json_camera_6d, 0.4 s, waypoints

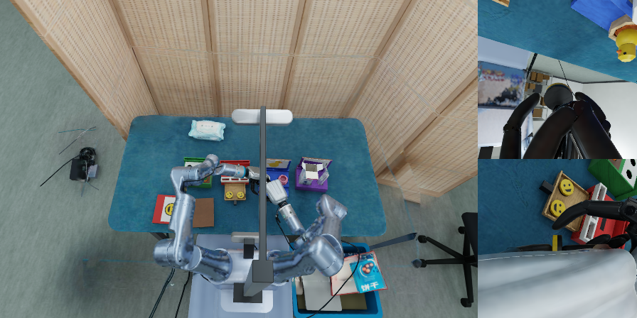R 113 156 1327, -61 17 77, -34 -94 -6, 10, tips -5 100 106, -24 109 136, -25 80 84, -39 82 69, -57 80 62. L 109 155 1333, 33 94 6, 88 -33 33, 46, tips 30 89 121, 57 125 143, 46 80 85, 53 84 62, 67 80 48. Camera 1366, 0 -47 -88
{"right": {"position": [0.113, 0.156, 1.327], "rotation": [-0.718, 0.293, -0.631, -0.335, -0.940, -0.055], "gripper": 0.010, "thumb": [-0.005, 0.100, 0.106], "index": [-0.024, 0.109, 0.136], "middle": [-0.025, 0.080, 0.084], "ring": [-0.039, 0.082, 0.069], "little": [-0.057, 0.080, 0.062]}, "left": {"position": [0.109, 0.155, 1.333], "rotation": [-0.327, 0.061, 0.943, 0.884, -0.334, 0.328], "gripper": 0.046, "thumb": [0.030, 0.089, 0.121], "index": [0.057, 0.125, 0.143], "middle": [0.046, 0.080, 0.085], "ring": [0.053, 0.084, 0.062], "little": [0.067, 0.080, 0.048]}}

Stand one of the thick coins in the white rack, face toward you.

{"right": {"position": [0.113, 0.157, 1.328], "rotation": [-0.718, 0.295, -0.631, -0.338, -0.940, -0.055], "gripper": 0.000, "thumb": [-0.005, 0.100, 0.106], "index": [-0.024, 0.109, 0.136], "middle": [-0.025, 0.080, 0.084], "ring": [-0.039, 0.082, 0.069], "little": [-0.057, 0.080, 0.062]}, "left": {"position": [0.106, 0.145, 1.327], "rotation": [-0.328, 0.065, 0.943, 0.884, -0.332, 0.330], "gripper": 0.053, "thumb": [0.030, 0.089, 0.121], "index": [0.057, 0.125, 0.143], "middle": [0.046, 0.080, 0.085], "ring": [0.053, 0.084, 0.062], "little": [0.067, 0.080, 0.048]}}
